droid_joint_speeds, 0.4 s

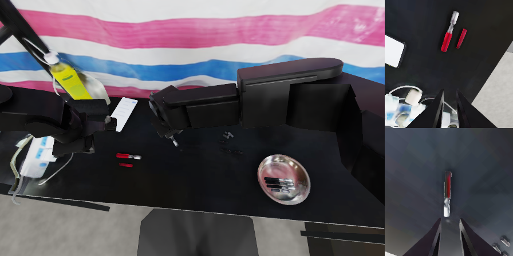R joints -61 0 100 -82 -77 -52 70, 485 83 57, 1 -1 -100, 56 -83 1, 24. L joints 72 -66 -106 111 58 -23 -61, 409 302 121, 0 0 -100, -97 -23 0, 17. Torso joints 60. Base. Camera 219 23 556, 50 0 -87, -1 -100 0

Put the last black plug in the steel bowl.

[0.03, -0.06, -0.04, 0.12, -0.10, -0.07, -0.06, 0.75, 0.00, 0.00, 0.00, 0.00, 0.00, 0.00, 0.00, 0.83, 0.000, 0.000, 0.000, 0.000]
